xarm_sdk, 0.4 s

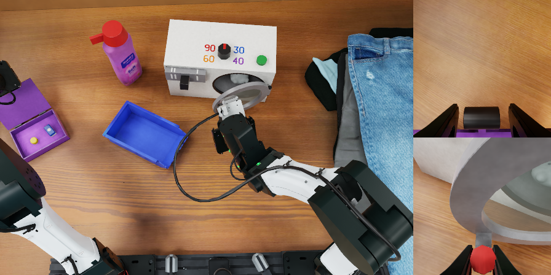R 362 -23 65, 77 25 -59, 31 -95 0, 16. L 450 529 118, 48 28 -83, 51 -86 0, 39. Camera 28 28 894, 33 -1 -95, -2 -100 0
right.set_servo_cartesian([362.3, -23.0, 65.1, 179.8, -53.8, 18.5])
right.set_gripper_position(149)
left.set_servo_cartesian([450.1, 529.3, 118.2, 179.9, -33.7, 30.7])
left.set_gripper_position(366)

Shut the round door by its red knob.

right.set_servo_cartesian([391.8, -10.7, 65.1, 179.0, -53.8, 15.8])
right.set_gripper_position(0)
left.set_gripper_position(375)
